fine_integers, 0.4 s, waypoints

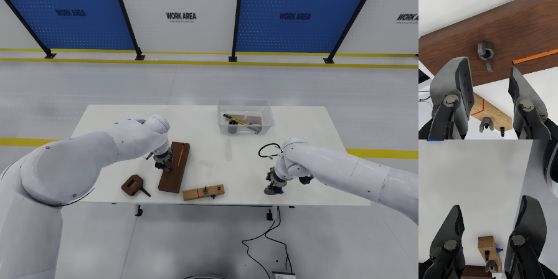R 430 -224 89, 0 7 -100, -100 -2 -1, 53. L 520 214 86, 0 1 -100, 90 -44 -1, 35. Camera 174 14 808, 56 2 -83, 3 -100 -1
42998,-22413,8939,-22007,21632,731,5344,52030,21446,8575,-26599,-16594,4,3544

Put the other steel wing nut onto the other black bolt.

43001,-22401,8938,-22003,21638,732,5396,51476,21362,5067,-26439,-16906,-51,3596
